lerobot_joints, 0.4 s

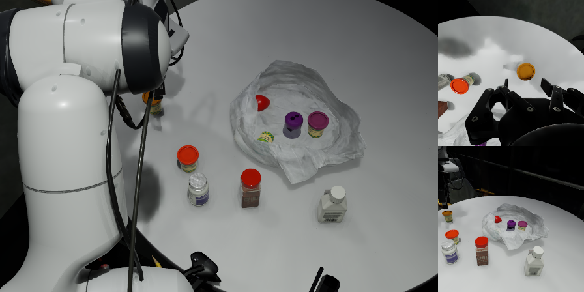R joints 35 36 -7 -105 6 141 69, 559 309 104, -2 2 -100, 71 70 0, 75. Camera -90 -233 1101, 48 27 -83, 48 -87 0
{"j1.pos": 34.6, "j2.pos": 36.4, "j3.pos": -6.6, "j4.pos": -105.3, "j5.pos": 5.9, "j6.pos": 141.2, "j7.pos": 69.4, "grip.pos": 85}

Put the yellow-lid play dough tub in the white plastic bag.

{"j1.pos": 36.6, "j2.pos": 39.2, "j3.pos": -7.2, "j4.pos": -102.8, "j5.pos": 4.8, "j6.pos": 141.6, "j7.pos": 71.6, "grip.pos": 84}
